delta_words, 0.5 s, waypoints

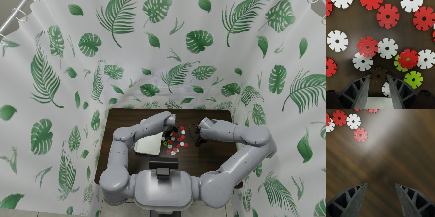R 240 1218 461, 0 100 0, 73 0 68, 40. L 11 1299 553, 1 100 1, -12 1 -99, 26. Camera 1320, -1 85 52, 100 1 0

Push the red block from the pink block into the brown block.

R right 0 tipaway 0 close 1 L up 9 near 1 tipaway 0 open 13
